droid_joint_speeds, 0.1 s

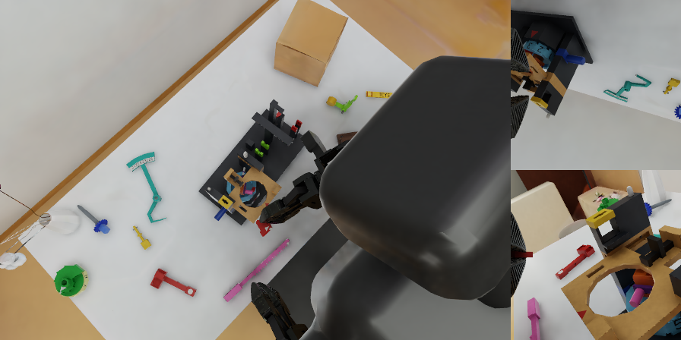R joints 11 -43 52 -115 -118 10 -15, 160 68 198, 21 83 -51, -49 -36 -79, 5. L joints 31 57 -77 -121 157 -45 -70, 68 180 209, 90 -17 -40, 43 26 86, 24. Camera 140 119 1049, 14 -14 -98, -70 -71 0

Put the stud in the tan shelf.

[-0.12, 0.73, 0.30, 0.79, 0.57, -0.05, 0.55, 1.00, 0.00, 0.00, 0.00, 0.00, 0.00, 0.00, 0.00, 0.76]
